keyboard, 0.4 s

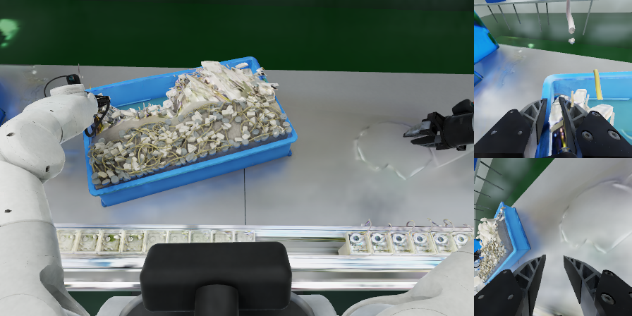R 490 666 504, -48 79 39, 79 58 -20, 29. L -446 762 690, -27 68 69, 94 4 33, 18. Camera 850, 3 84 55, 100 -3 0

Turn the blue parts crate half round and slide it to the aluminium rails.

L> d1 w2 k1 j1 x4
